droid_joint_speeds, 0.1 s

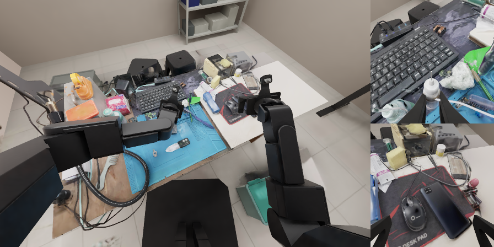R joints -1 10 -2 -110 -2 2 54, 555 -270 158, 84 -9 -54, 0 -99 16, 99. L joints 42 -21 -87 89 46 61 -25, 608 67 74, 84 -7 -55, -21 -96 -20, 15. Torso joints 60. Base. Camera 217 23 565, 48 -2 -87, -3 -100 0

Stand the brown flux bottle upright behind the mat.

[0.00, 0.00, 0.00, 0.00, 0.00, 0.00, 0.00, 0.01, -0.44, 0.15, 0.56, -0.15, 0.06, 0.01, 0.76, 0.92, 0.000, 0.000, 0.000, 0.00]
